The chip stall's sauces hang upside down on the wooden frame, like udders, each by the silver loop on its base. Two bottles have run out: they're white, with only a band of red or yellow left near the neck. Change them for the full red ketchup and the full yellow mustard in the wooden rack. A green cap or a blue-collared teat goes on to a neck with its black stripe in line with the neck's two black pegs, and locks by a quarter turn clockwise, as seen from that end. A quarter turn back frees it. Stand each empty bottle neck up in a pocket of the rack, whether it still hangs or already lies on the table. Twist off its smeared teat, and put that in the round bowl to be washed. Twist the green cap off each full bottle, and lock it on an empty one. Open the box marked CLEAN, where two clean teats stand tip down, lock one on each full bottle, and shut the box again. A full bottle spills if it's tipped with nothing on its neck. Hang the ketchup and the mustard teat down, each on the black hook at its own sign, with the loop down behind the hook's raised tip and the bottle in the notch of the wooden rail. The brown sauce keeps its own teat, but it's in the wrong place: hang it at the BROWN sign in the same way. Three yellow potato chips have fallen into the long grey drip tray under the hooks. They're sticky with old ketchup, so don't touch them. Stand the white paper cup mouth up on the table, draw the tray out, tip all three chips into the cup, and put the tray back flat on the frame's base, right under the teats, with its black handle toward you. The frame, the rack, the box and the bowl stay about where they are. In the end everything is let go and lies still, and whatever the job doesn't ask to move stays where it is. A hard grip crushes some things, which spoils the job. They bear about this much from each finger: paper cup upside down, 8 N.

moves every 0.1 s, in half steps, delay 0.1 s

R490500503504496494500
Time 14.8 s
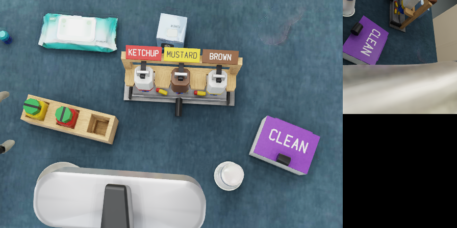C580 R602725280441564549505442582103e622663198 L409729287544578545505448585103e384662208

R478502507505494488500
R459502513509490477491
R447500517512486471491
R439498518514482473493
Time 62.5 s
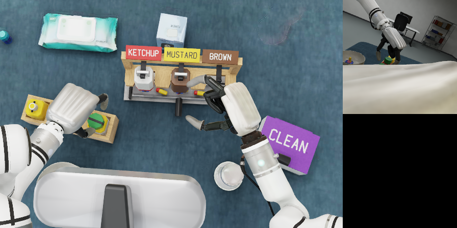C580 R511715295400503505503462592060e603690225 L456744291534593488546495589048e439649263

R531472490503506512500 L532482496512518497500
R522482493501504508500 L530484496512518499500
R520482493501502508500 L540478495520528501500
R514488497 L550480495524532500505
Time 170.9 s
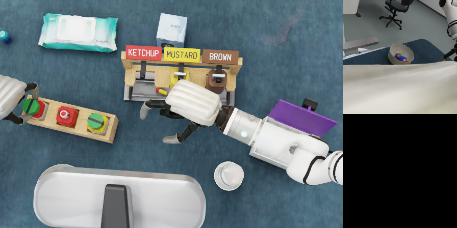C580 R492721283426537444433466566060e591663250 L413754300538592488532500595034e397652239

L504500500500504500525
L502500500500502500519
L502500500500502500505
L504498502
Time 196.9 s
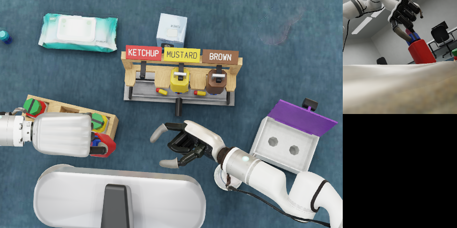C580 R493730271406473478467547582057e606687222 L458721273529595493594470483034e406646248

R498496504532490492500 L549494477511524483490
R496496504528490492500 L541494479509522485490
R498498504518494495500 L529496484505514490490
R498496502516494495500 L523496487505512492490
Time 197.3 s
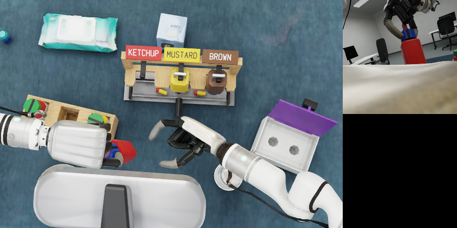C580 R493730271407486466464532588057e606689221 L467720269538592494587463467034e408652251

R500498502518494495500 L521498489507514492490
R500496502518496495500 L521496489506512494490
R498498502514496497500 L517496489504510494490
R498498502508498497500 L511496491504506496490
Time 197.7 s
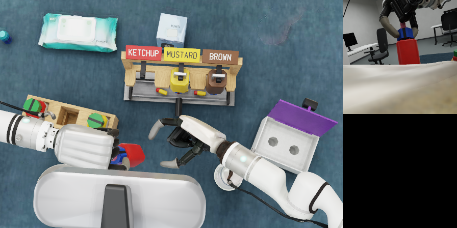C580 R493730272408494461461523589057e605690220 L471720267541591495582461459034e410654253

R500498502508498497500 L512498493504506496490
R498498500510496497500 L514496493504508496490
R498498500510496497500 L515496491504510494490
R500498502508498497500 L511496491504508496490
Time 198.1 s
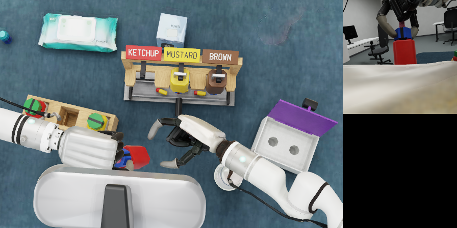C580 R493730272409498459459518590057e605690220 L473720266543590496579460454034e412656254

R500496502 L506496496
L502496498
hold
L502496498
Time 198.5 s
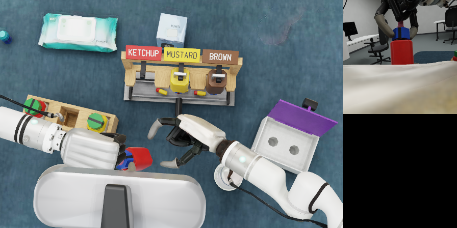C580 R493730272409500458459516590057e605691220 L474720265544590496578460452034e412657254

L502496498
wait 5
R492506497500500506500
R484514493499500510500
R475518488497500512500
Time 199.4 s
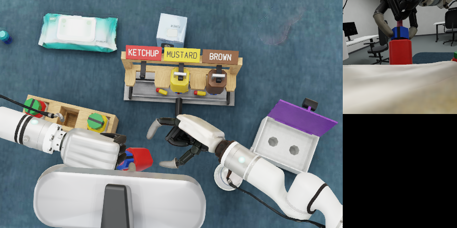C580 R492730272409498459459515590057e604693218 L474720265544589496577459452034e412656254

R473518486497500510500
R475516486499500508500
R479512489498500506500
R485508491
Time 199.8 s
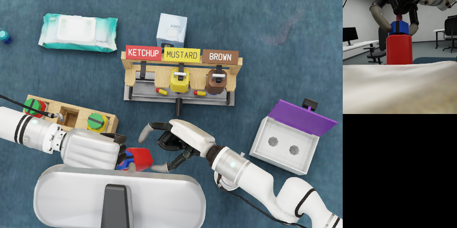C580 R487734270409492459458513590057e600699215 L474720265544589496577459452034e412656254

R487508491
R487508491
R488508493
R490510493
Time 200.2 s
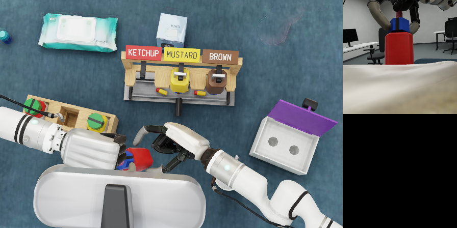C580 R485735268409490459458513590057e597702214 L474720265544589496577459452034e412656254

R492510493
R496506494498498500460
R498504498500498500460
R500502498500500500462
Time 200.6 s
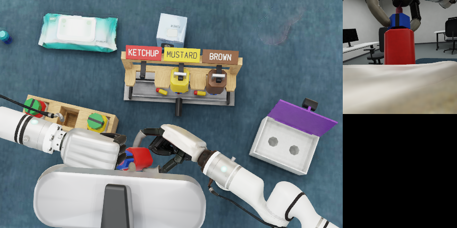C580 R483736268409490459458513590043e596703213 L474720265544590496578459452034e412656254

R500502498500500500462
R500502498500500500461
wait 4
L500500500500500498525
L500500502500500498525
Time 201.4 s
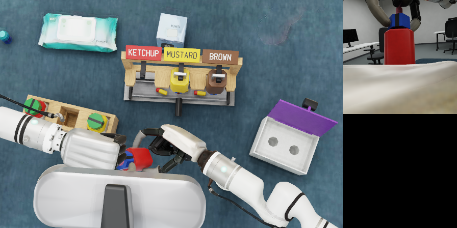C580 R483736267409490459458513590044e596703213 L474720265544589496577459451034e412656254

L500500502500498500517
R498496502 L498506502500498502505
R498496502 L498504502
R498496502
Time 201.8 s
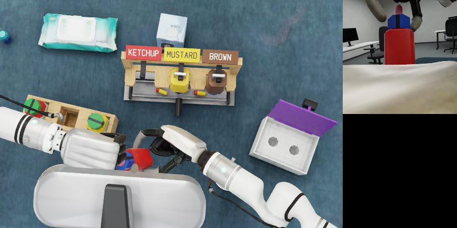C580 R483737267409491459458513590044e596703213 L474719265545589496577459452047e412656254

R500496502
L488482495
L473460492
L464446494
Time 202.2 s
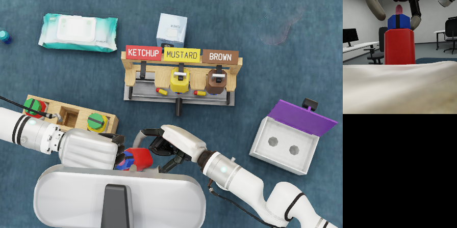C580 R483736267409491459458513590044e596703213 L473717265545589496577459452047e412655253

L463446492
R500502502506498496490 L478468495
R498504506513498491490 L492490499
R499508510523496483490
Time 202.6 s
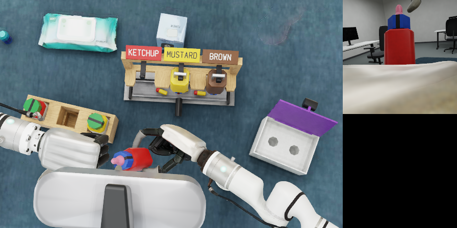C580 R483736268410493458457511590044e596703213 L467709264545589496577459452047e409648251

R499512514529496478490
R499512516531496478490 Le490504493
R497512516529496478490 Le487506491
R497510514531494476490
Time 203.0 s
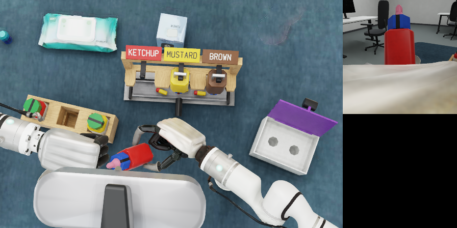C580 R483739271412516456455500589044e595704214 L467709263545589496577459452047e408648251

R497512514531494476490
R499512516531496478490
R499510516531496478490
R499508516531496478490
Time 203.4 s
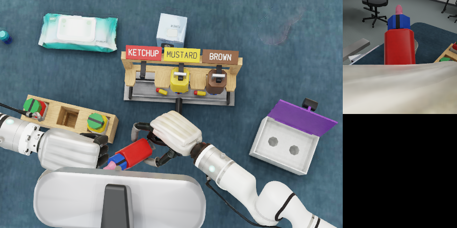C580 R483741273417538458451489587044e593704216 L467709264545589496577459452047e408648250

R501508516531494476490
R501508514529494476490e498490524
R503508514529492476490
R507510518532492474490
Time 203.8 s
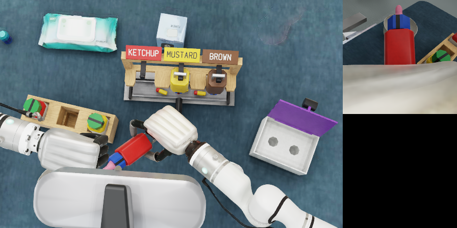C580 R483742277426558466446479581044e591704219 L467709264545589496577459452047e407648250

R507508518531492476490 Le490506493
R505504516531492476490 Le490506493
R505504516531492476490
R507504518531492476490
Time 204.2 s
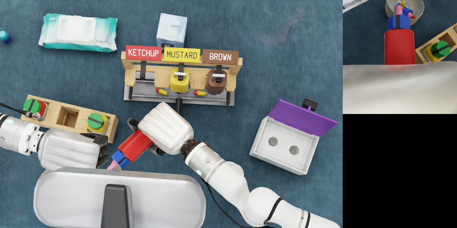C580 R484743281442579479435471571044e591702223 L467709264545589496578459452047e406649249

R509504517531492476490e500480530
R511502517529492476490e500478534
R511502519532492474490
R509500519531492476490
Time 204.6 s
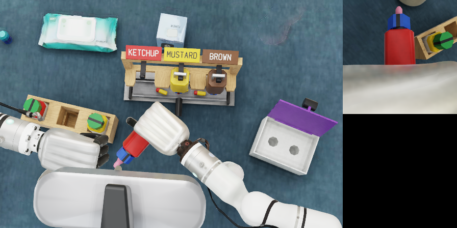C580 R486744284458590494426469560044e590699228 L467709264545589496577459452047e406649249

R505500518531492476490
R505502520531492476490
R505502520531492478490
R503500520533492478490
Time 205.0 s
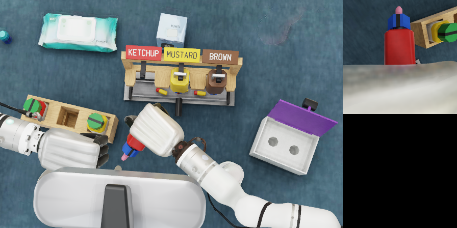C580 R486743288473595513418470548044e588698232 L467709264545589496577459452047e406649249

R501500518533492478490e487488523 Le492506493
R499500516533492478490e486486525 Le492506493
R501500520535492478490
R499500520533492480490
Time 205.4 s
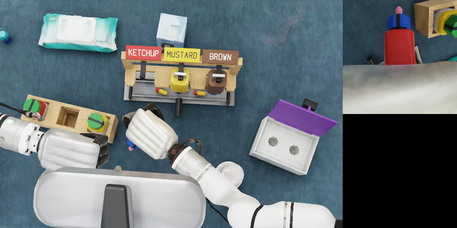C580 R486743292486593534410474536044e586697235 L467709264545589496578459452047e405649248

R497498518533492480490
R495498518535492480490
R495498518535492480490e477494519
R493498516535492480490e475492522
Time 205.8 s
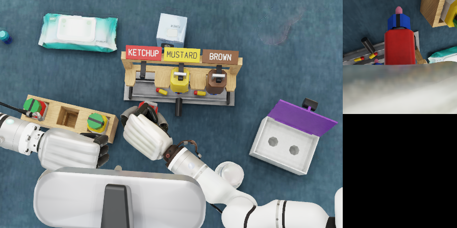C580 R486743295495585552406479526044e583697236 L467709264545589496577459452047e405649248

R493496518535492480490
R493496516535492482490
R493496516535490482490
R493496518535490480490
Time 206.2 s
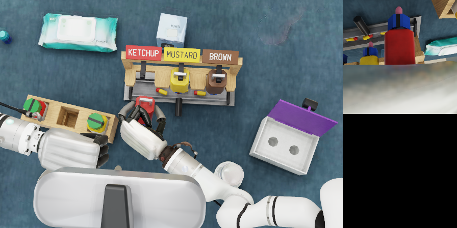C580 R484743299503569573402489515044e578696240 L467709264545589496577459452047e405649248

R493496520535492480490
R495496518523494489490
R497498516510498495490e481490515 Le492506495
R499498516508500497490e483488515 Le492508493
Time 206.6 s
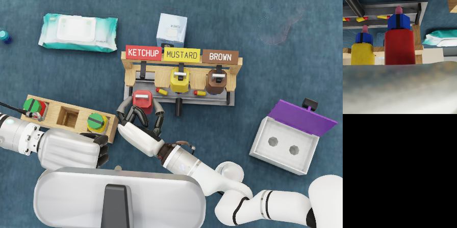C580 R483743303506554584400497509044e574696241 L467709264545589496577459452047e405649248

R501498516506498498490
R501498516506498498490
R501496516508498497490
R501498510
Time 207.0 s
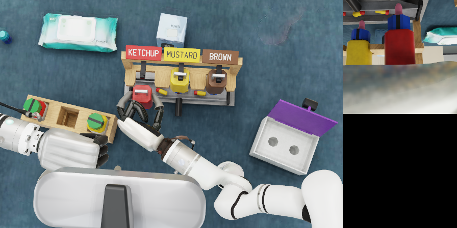C580 R483743306506552585400498508044e571694244 L467709264545589496578459452047e404650247

hold
hold
hold
hold
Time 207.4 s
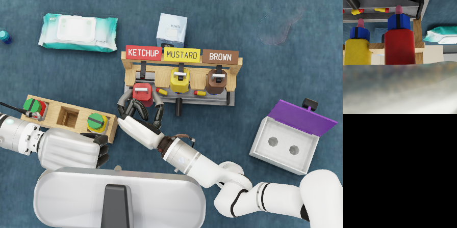C580 R483743307506551586400499508044e571694244 L467709264545589496578459452047e404650247

hold
hold
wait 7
R500500506500504500490
R501500510500508500490
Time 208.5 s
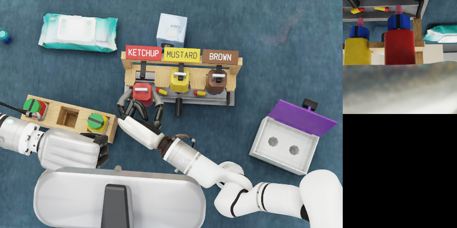C580 R483743307506550586400499508044e571694244 L467709264545589496578459452047e404650247

R499500518498506502490
R499500520
R502494524
R502490524
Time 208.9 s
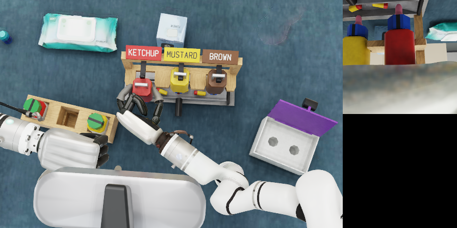C580 R483743310508551586401498511044e569695244 L467709264545589496578459452047e404650247

R504492526
R504498526
R504500526e485484515
R503500522e485486513
